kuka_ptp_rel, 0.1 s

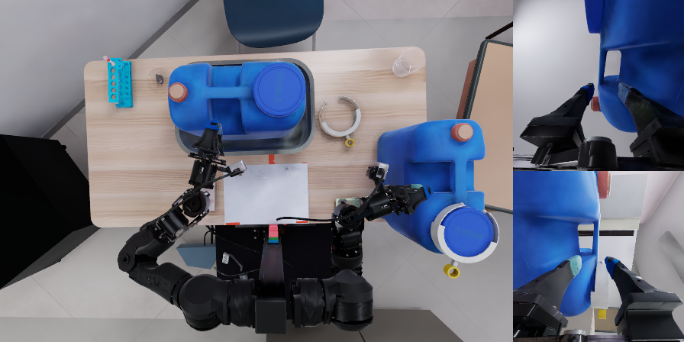R joints 0 12 1 127 -74 34 -81, 230 -367 374, 30 -95 -4, -1 -5 100, 39. L joints -38 -58 45 119 22 -12 34, 400 130 400, 96 -26 -5, -5 0 -100, 39. Camera 304 0 1214, -2 5 -100, -3 -100 -4

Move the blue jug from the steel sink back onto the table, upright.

R: GRIP(38.3)
L: PTP_REL {A1 -0.59, A2 0.88, A3 0.31, A4 -1.24, A5 0.20, A6 -0.06, A7 -0.36}
L: GRIP(38.0)
